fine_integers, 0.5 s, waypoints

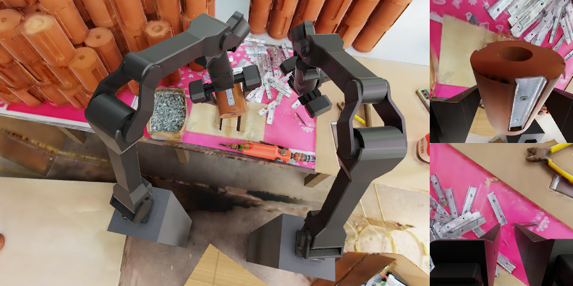R 417 -172 73, 24 -23 -94, -82 -57 -7, 19. L 336 43 109, 7 -23 -97, 32 -92 24, 74. Camera -68 4 678, 42 8 -91, 20 -98 0
41711,-17236,7350,26622,-14093,4879,1876,33631,4309,10895,28639,4810,415,7440

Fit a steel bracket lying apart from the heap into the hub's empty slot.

42541,-17285,6287,27570,-11656,4940,3108,33637,4319,10892,28643,4819,420,3390
